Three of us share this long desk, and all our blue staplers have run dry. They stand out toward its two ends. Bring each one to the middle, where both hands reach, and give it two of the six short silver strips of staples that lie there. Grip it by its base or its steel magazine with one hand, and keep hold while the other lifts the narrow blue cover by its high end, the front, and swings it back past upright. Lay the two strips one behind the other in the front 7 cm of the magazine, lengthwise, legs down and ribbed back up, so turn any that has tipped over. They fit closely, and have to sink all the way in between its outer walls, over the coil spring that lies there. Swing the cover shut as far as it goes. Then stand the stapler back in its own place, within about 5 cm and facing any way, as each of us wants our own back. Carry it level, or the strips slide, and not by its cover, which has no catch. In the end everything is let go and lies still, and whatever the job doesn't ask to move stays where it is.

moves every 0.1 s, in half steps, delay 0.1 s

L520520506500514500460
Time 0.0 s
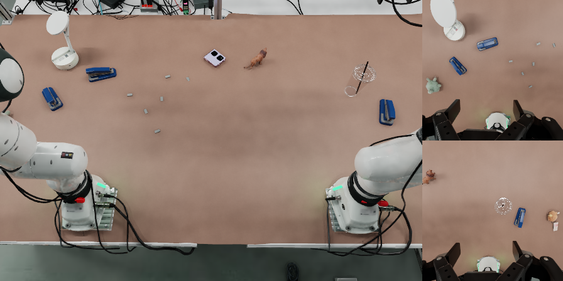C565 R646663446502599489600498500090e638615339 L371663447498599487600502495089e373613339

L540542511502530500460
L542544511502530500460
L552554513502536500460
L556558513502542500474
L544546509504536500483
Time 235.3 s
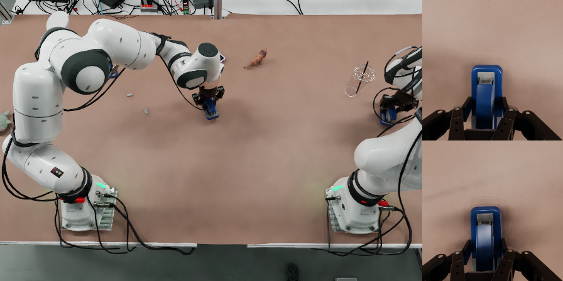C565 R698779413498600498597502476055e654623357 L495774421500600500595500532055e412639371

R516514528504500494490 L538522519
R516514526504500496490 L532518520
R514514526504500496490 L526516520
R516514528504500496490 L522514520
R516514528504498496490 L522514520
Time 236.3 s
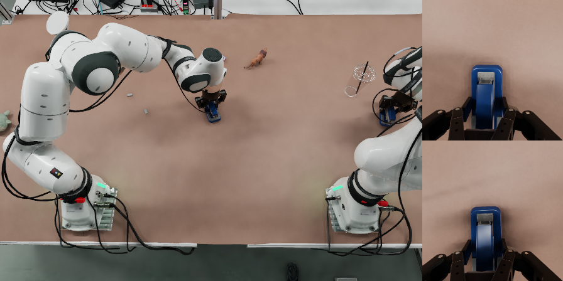C565 R698781413498600498597502476055e654624358 L497781421498600499595502532055e415644374

R514514526504500496490 L526506520
R514512526504500496490 L526504522
R514510526504500496490 L526502522
R514508526504500496490 L526502522
R514508526504500496490 L522504518
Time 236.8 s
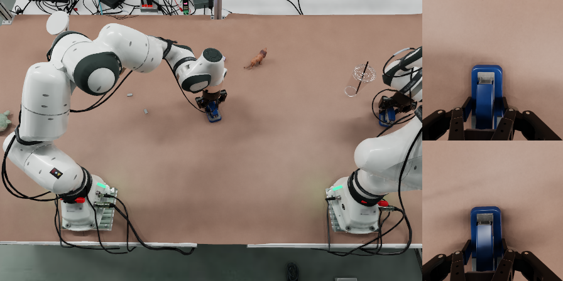C565 R698782413498600498597501476055e655625359 L498781421499600499595501532055e415645374

R512508522 L516504512
R508508516 L508504506
R506506508
hold
L496496498
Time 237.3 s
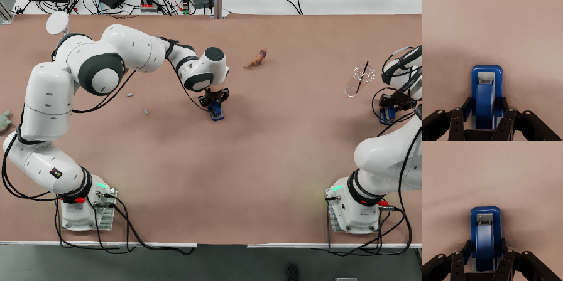C565 R700783416500600500597500476055e655626361 L501782423500600499594500533055e417647375

L496496498
L496496498
L496496498
L496496496
L496496498
L496496498
L494496498
L494496498
L496496498
L496496498
L496496498
L496498498
L496500496
L496500496
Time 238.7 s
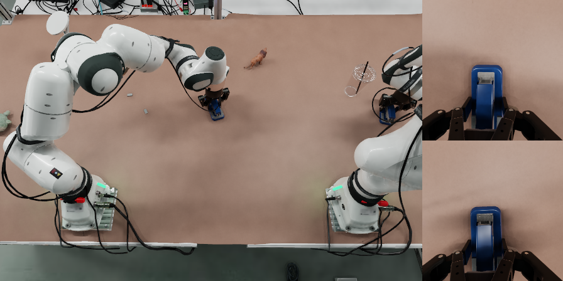C565 R700783417500600500597500476055e655626361 L500782424500600499595500532055e417647375

L498502496
hold
R498502498500500500525
R498502498500500500525 L500502500
R498500498500500500525 L502504502
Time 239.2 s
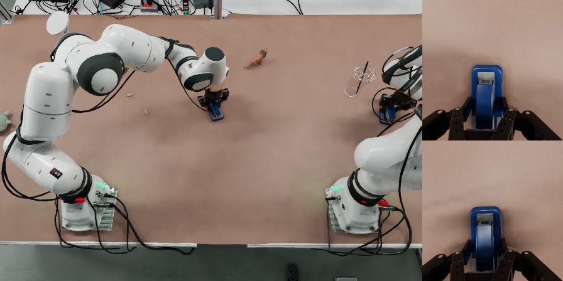C565 R700783417500600500597500476057e655626361 L500782423499600499595501532055e416647375

R498496498500500500521 L502506502
R498468500500500500507 L502506502500500498526
R498438502 L502506502500500498526
R498414502 L504502502502500498526
R496392502 L504500502502500498520
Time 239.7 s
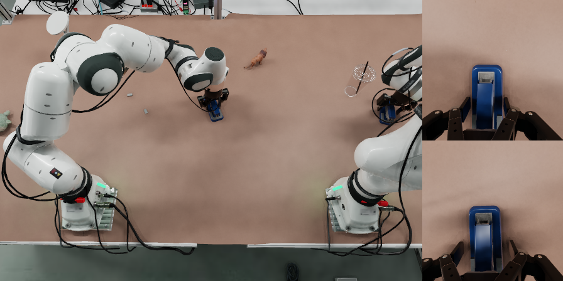C565 R700783416500600500597500476080e655626361 L500782423499600499595501532066e416646375

R494378498 L504472500500500498507
R490374496 L502446498
R460400487498486500500 L504432486490500496465
R430426475498472500500 L506426470480500494465
R426452471496470500500 L505444464476498492466
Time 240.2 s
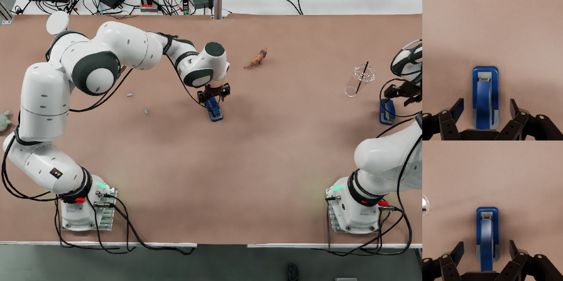C565 R700768418500600500598501479080e651620350 L500774424500600500595500532072e415643373

R411466465496464500500 L509468456468498490481
R405468463496458500500 L513488448460498487500
R420468467498462498500 L517502452462498487500
R416464467498460498500 L523504452458498485500
R414462467500456498500 L529506448454498483500
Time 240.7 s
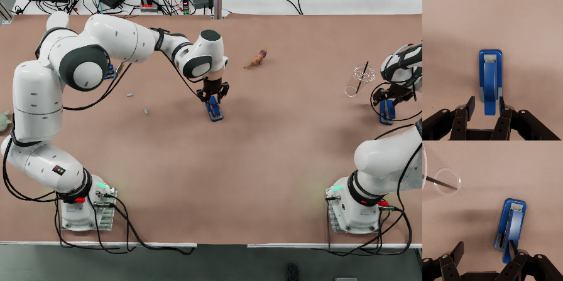C565 R685767414499600498600501501080e647617344 L500766417504599484595501531045e410640374

R426462471500462498500 L533506456458498483500
R420462469500460498500 L534508474470498486500
R416462467500456498500 L534508490480496490500
R428464469500462498500 L534506494486496492500
R422464467500458496500 L532504496488496492500
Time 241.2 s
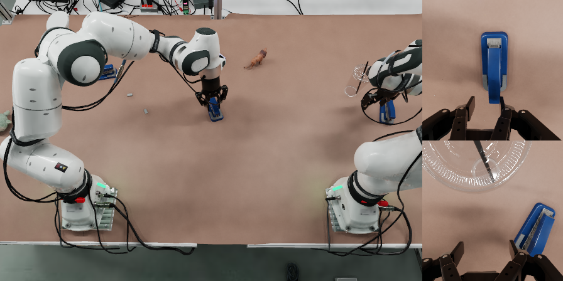C565 R671765411499600496597502525080e643615337 L500767411508595469595502531045e407642378

R418464467498456496500 L530504496488496492500
R428464469498462496500 L528504496488496492500
R424464469498460496500 L524506500490498494500
R420464467498456496500 L516506502494498496500
R434466469500462496500 L508504502
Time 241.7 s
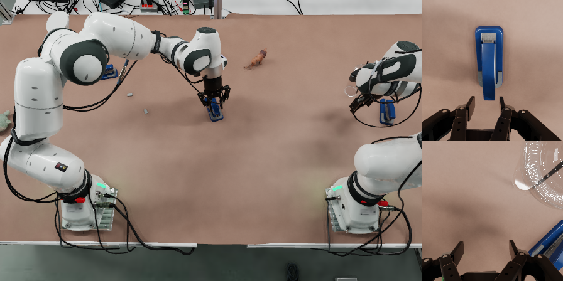C565 R656764408501600495588502547080e640614332 L503767411511593465595501532045e408644379

R428466467500458494500
R424468467498456494500
R436468471498462494500 L498496498
R430468471498460492500 L496496498
R426470473498456492500 L496496498
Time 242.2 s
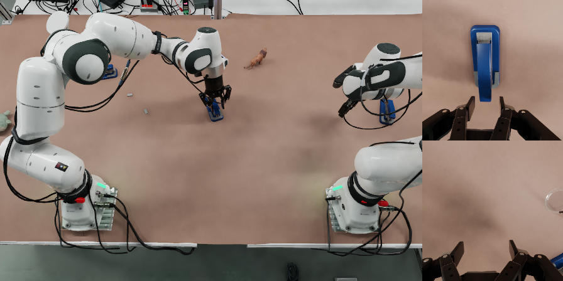C565 R642763405502600494574502567080e637613327 L505768411512593464595500532045e408646381

R440470475498462492500 L494498498
R434472475498458492500 L494498498
R432472475498456490500 L494498498
R446472479500462490500 L494498498
R440472481500460488500 L494498498
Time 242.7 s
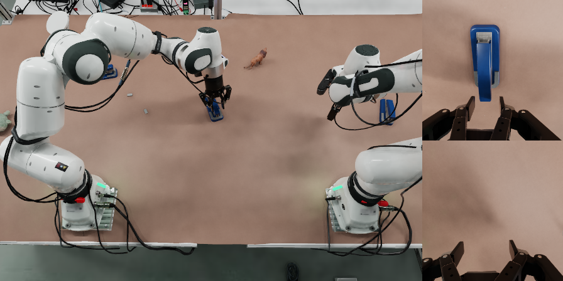C565 R627763402506600493556503583080e635613325 L505767411512593464595500532045e408646381

R434472483500456488500 L494498498
R448470487500462490500 L494500498
R440472489500460488500 L496500498
R436472493500456486500 L496502500
R448474497500462486500
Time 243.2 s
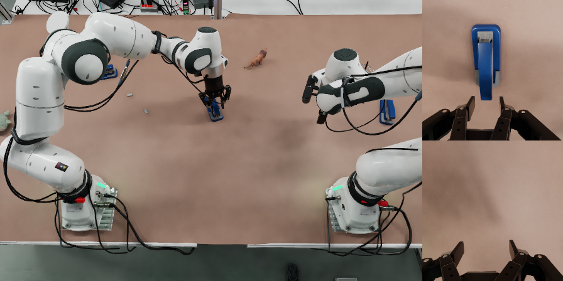C565 R614763399511599494535502594080e633613325 L504767410512593464595500532045e408645380

R438478499500460486500
R432482501500458484500
R444486505500464486500
R436492505498462484500
R430494507500458482500
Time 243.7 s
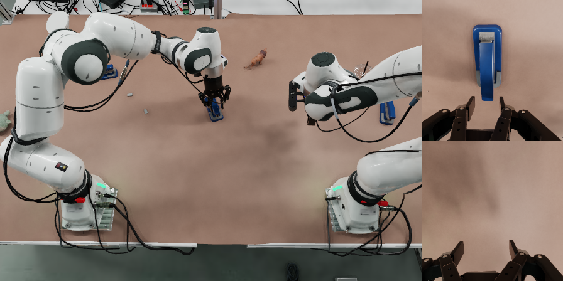C565 R600761397516599498511500599080e630613325 L504767411511593464595501532045e408645380

R442496509500466484500
R432496509500464484500
R428496513502460482500
R442494513502468482500
R434494513504466482500
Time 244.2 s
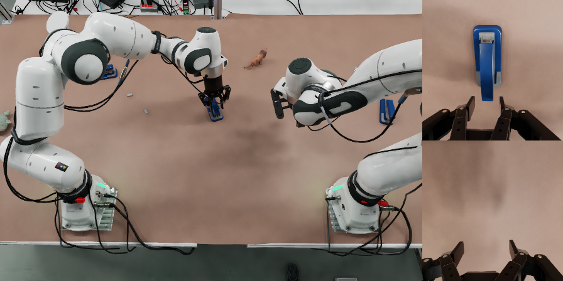C565 R587762397522597503486500599080e626614331 L504767411511593464595501532045e408645380

R428496517506462480500
R442494517508470482500
R434496517508468482500
R428496521510464482500
R442492523510470484500
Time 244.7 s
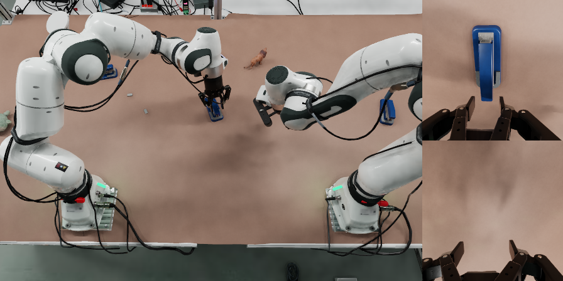C565 R574764397527596510463501593080e621616337 L504767411512593465595500532045e408645380

R432494521512468484500
R426494523514464482500
R440492523514472484500
R432492523514468484500
R424492527518464484500
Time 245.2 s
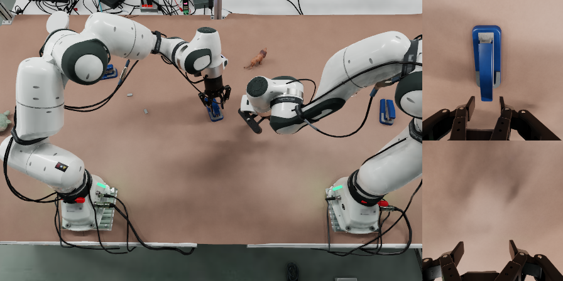C565 R561765397529594519442502582080e615620344 L504767411512593465595500532045e408645380

R440490529516470486500
R434492527518466488500
R428492529520462488500
R420494531522454486500
R414496529522452486500
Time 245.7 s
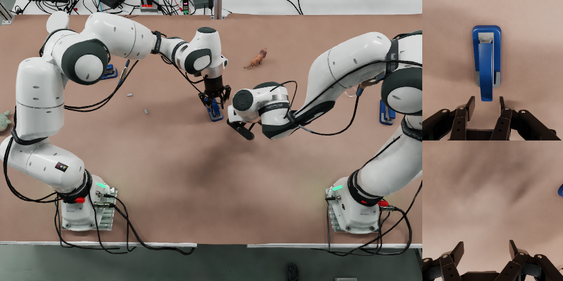C565 R548767398528591531424501565080e609623349 L504767411512593465595500532045e408645380

R414498527522448488500
R418498529522448488500
R424498531524446490500
R424496531524446492500
R426496531524446494500
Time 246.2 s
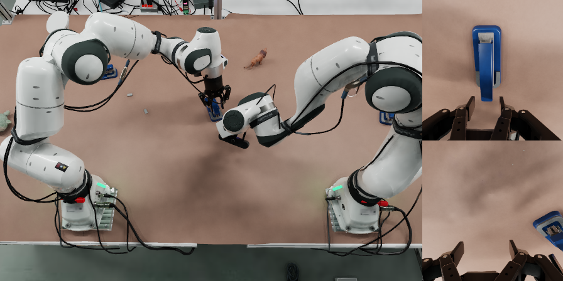C565 R533770398519587546407501536080e602628352 L504767411512593465595500532045e408645380

R426498531522446496500
R426498531522446498500
R426500531522446500500
R430498531522448502500
R436496529520454502500
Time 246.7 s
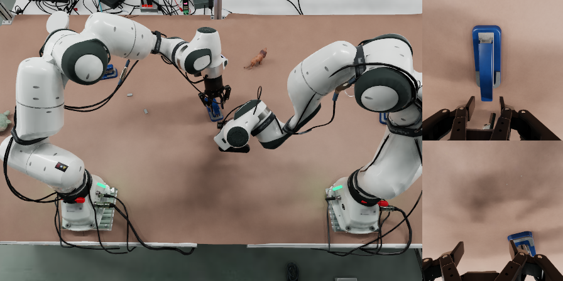C565 R521774398502582557400500502080e598631354 L504767411512593465595500532045e408645380

R442492529518462502500
R456486529516474502500
R458484529516478504500
R460482529516480504500
R462482527516480504500
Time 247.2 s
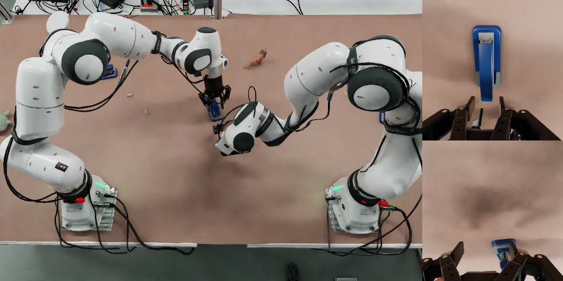C565 R515776398489580559402500482080e596634356 L504767411512593465595500532045e408645380

R462482527516480504500
R462484527516482506500
R462484527514482506500
R466482526514486506500
R472480528512492506500
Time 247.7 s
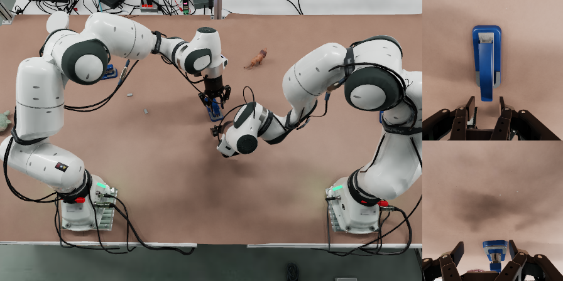C565 R511777398482578560404501471080e595635357 L504767411512593465595500532045e408645380

R476478526512496506500
R478476526512496506500
R480476526512496506500
R480476526512498506500
R484480522510500506500
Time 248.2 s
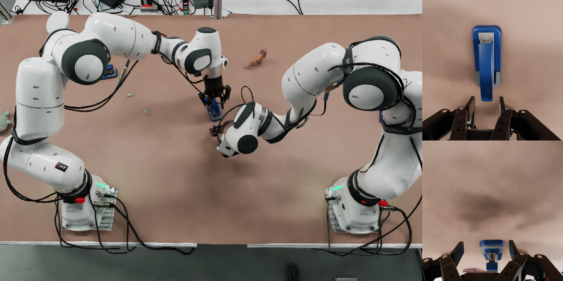C565 R509777399480577561405501468080e595635357 L504767411512593465595500532045e408645380

R490484516506500504500
R496488508
R502492504
R504494502
R504496502
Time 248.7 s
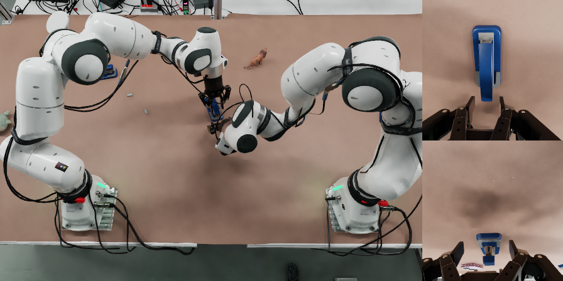C565 R507775401478575563405500468080e594635357 L504767411512593465595500532045e408645380

R504496500
R504496500
R504496498
R504496498
R504496498
R504496498
R504496498
R504496498
R504496498
R504496498
R504498498
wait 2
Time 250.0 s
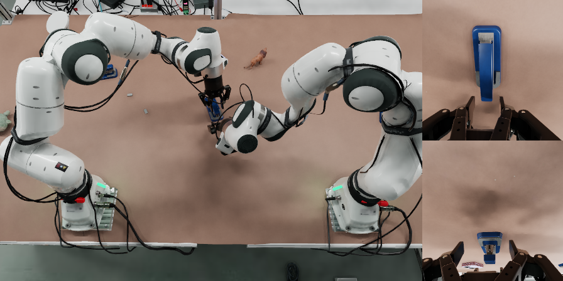C565 R508775401479575563405500468080e595635357 L504767411512593465595500532045e408645380

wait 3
R494506514
R486512526
R481518538500502500500
R475524548
R469534552
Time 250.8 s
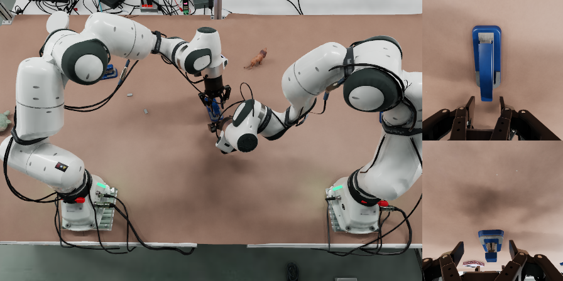C565 R508774404479574564405500469080e595635357 L504767411512593465595500532045e408645380

R467542550
R469546540
R472548532 L498508498
R476546524 L496516498
R478542522 L494520498500502500500
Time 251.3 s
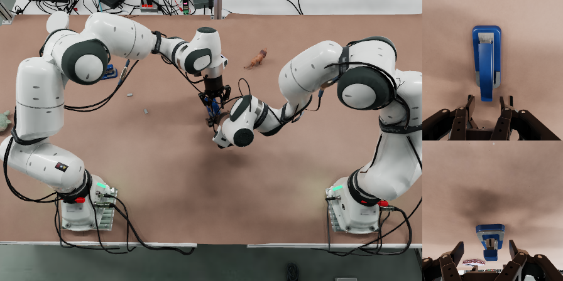C565 R506775410479573565404499470080e593638360 L504767411512593465595500532045e408645380

R480540520 L494526498
R480536518 L494530498
R482536516 L494534500
R482534514 L496532500
R484534512 L496528502
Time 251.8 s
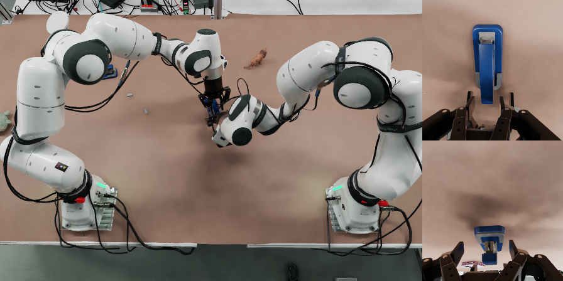C565 R505777411479573565404499470080e592640361 L504769410512593464595501532045e408646381

R484532510 L496520502
R484532510 L496516502
R484530510 L496512504
R484530510 L496512504
R486528508 L494512504
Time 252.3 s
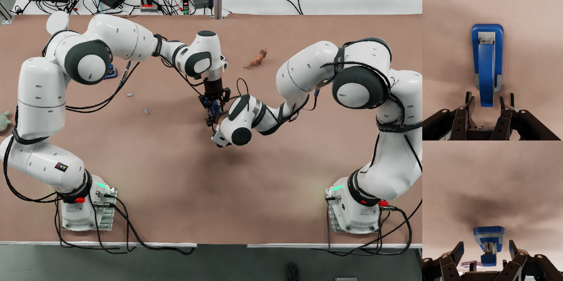C565 R504778412479573565405500470080e592641362 L504771410512592464594501533045e408647381

R490524506 L494512502
R494514504 L496510500
R498504500 L496506500
R500494498
R502490496
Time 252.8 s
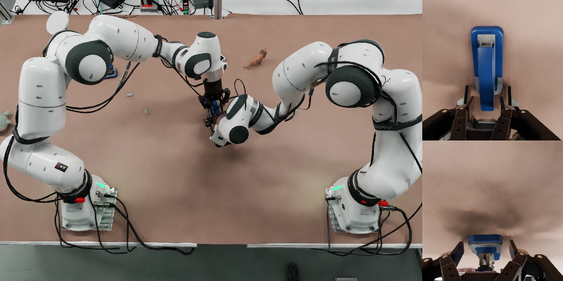C565 R502782413479575563405500469080e590644364 L504773410511593465595501532045e409647381

R504490498
R504490498
R504490498
R504490498
R504490498
R504490498
R504492496
R506494496
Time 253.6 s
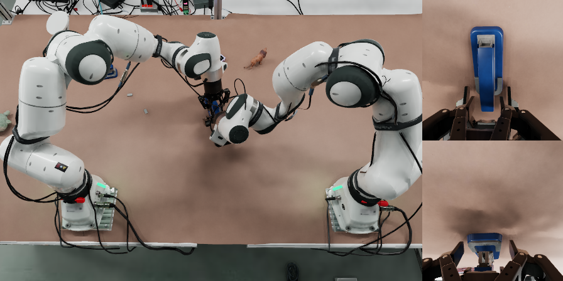C565 R502782413479575563405500468080e590644364 L503773411511593465595500531045e409647381

R506498494
R504500496
R502500496
hold
hold
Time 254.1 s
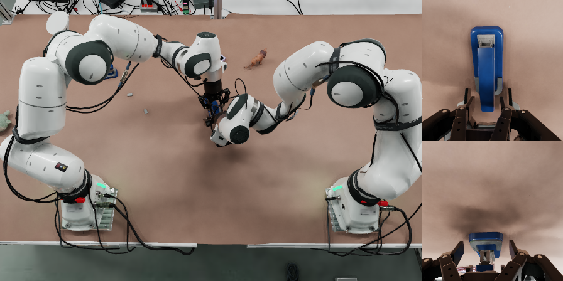C565 R503781413479575563405500468080e591643364 L503773411511593465595500531045e409647381

hold
R500500502500504500460 L500498500500500500460
R500500502500504500460 L500498500500500500460
R500500502500504500460 L500498500500500500460
R500500502500504500460 L498498500498500500471
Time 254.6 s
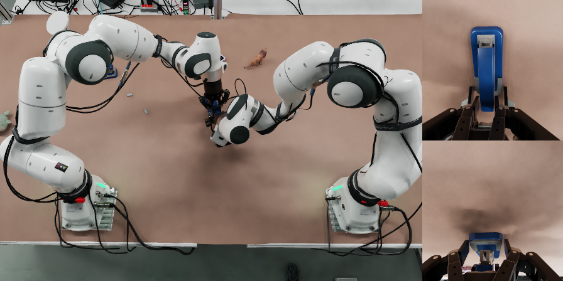C565 R503781413479575563405500468061e591643364 L503773411511593465595500531027e409647381

R500500502500504500460 L498500498498500500476
R500500502500504500460 L498500498498500500476
R500500502500502500460 L498500498498500500476
hold
hold
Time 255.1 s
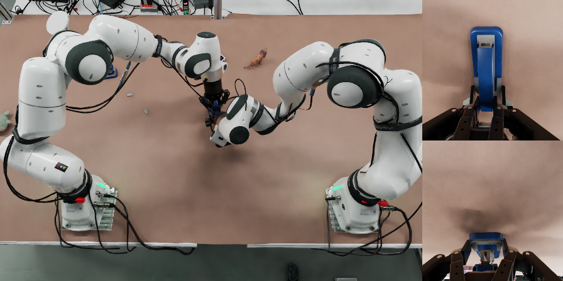C565 R503781413479575563405500469058e591643363 L504773411511593465595500531025e408647381

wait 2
L498492500
L498486502
L496476506
L498466508
R504504500 L498452512
R508508498 L498442518
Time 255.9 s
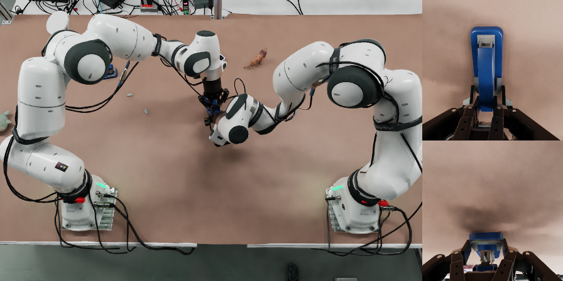C565 R502780413479574564405500469058e591643363 L503771411511593464595501531025e408647381

R510512496 L496432524
R512514492 L494428532
R512514492 L493428542
R510514492 L489432548
R510514492 L487438558
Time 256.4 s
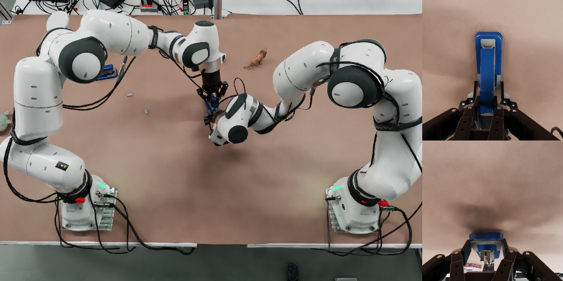C565 R501779414479574564405500469058e591643363 L501763415511593464595501531025e406644380

R510514492 L483444564
R506512494 L479456570
R504508496 L477466572
R500506498 L475478574
R500504500 L475488574
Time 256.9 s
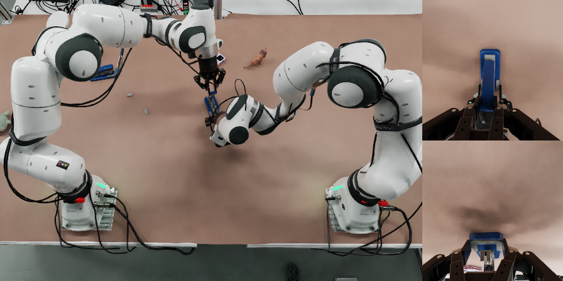C565 R503781413480574564405501469058e591643363 L499754425512593465595500532025e404644381

R500504502 L479498572
R502504502 L479506574
R502504502 L481514572
R502504502 L483520570
R500504504 L485520562
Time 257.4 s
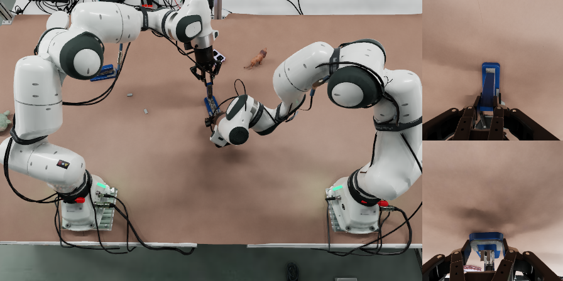C565 R503781412480574564405502468058e591643363 L495753435512592463594500533025e403647384

R500502504 L487522556
R498502504 L489522552504504502490
R498502504 L489522548504504502490
R498502504 L491524544506506502490
R498502504 L491526544506506502490
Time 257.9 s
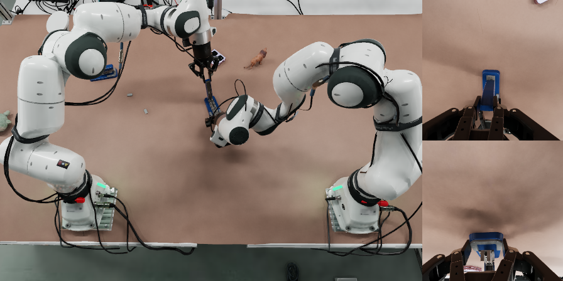C565 R503781412480574564405502468057e591643363 L493754440513592462594500533025e403651387

R498502504 L491528544506504502490
R498502504 L491528544506504502490
R498502504 L493528538506504502490
R498502504 L494524534506506502490
R498502504 L494522528504506502490
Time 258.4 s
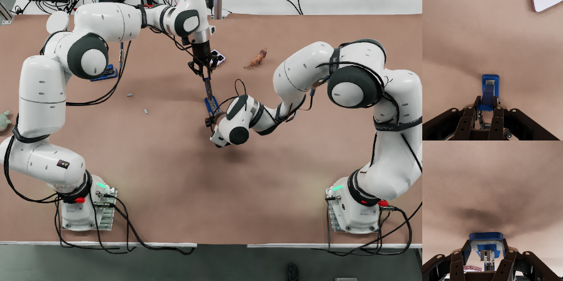C565 R503781412480575563405501468057e591643363 L493755443513592463594500533025e403652388

L494522526504506502490
L494522524504504502490
L494520524504504502490
L494520520504504502490
L496518518504504502490
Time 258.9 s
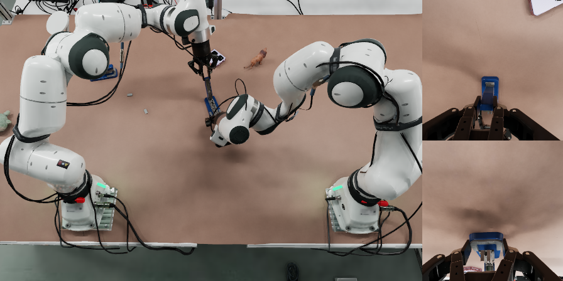C565 R503781412480575563405500469057e591643363 L492756444513592463595499533025e404654388

L496516514504504504490
L496514512
L496514508
L498512506
L498512506
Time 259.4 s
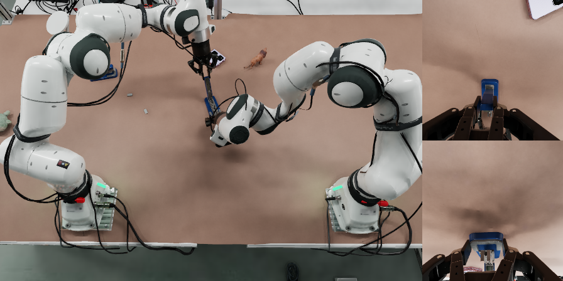C565 R503781413480575563405500469057e591643364 L492757446513592464595499532025e404654389

L498512504
R500500500502500500523 L498506502502502502521
R500500500502500500523 L500498498500502502521
R500498500502500500523 L500496498500502502521
R500496498502498498519 L502494496500502500513
R498478472502496498505 L512474494
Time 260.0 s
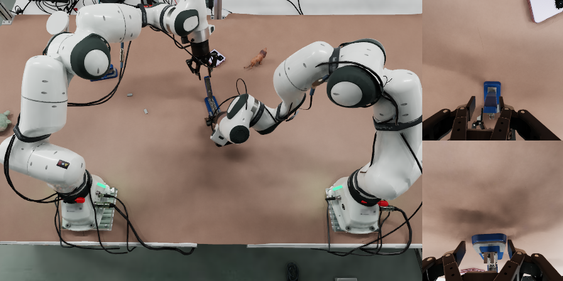C565 R504782414481575563404499472078e591643364 L490757447511593464595501531045e404655389

R499460448502494498500 L516456490
R505446426504494498500 L516432490
R511434414504494498500 L518412488
R533428432502510498460 L492422472506498500500
R549426453500526496460 L467440456512496502500
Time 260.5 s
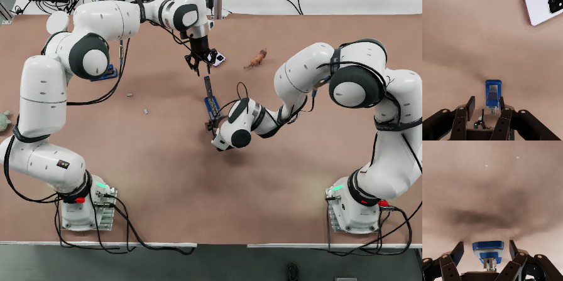C565 R505782407481577561404498472080e591642363 L489751448510593465595501530045e403652388

R544432473502524496460 L463462453510496502500
R542438479502524496468 L445486443514494504500
R542446481500524494484 L433502439518492506500
R544450479498528494492 L425512435520492506500
R544450479496528496500 L415516431522492508487
